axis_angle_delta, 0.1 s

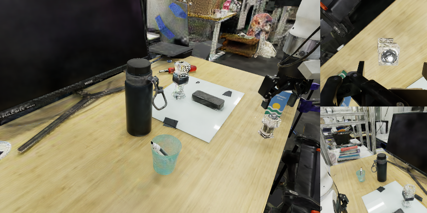R 295 -69 114, 1 0 -100, 69 72 1, 88. Camera 306 589 454, 44 -71 -55, -83 -56 5

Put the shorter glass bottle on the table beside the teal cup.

position: 0.0 0.0 -3.6; rotation: 0.26 0.61 -0.75 1.2
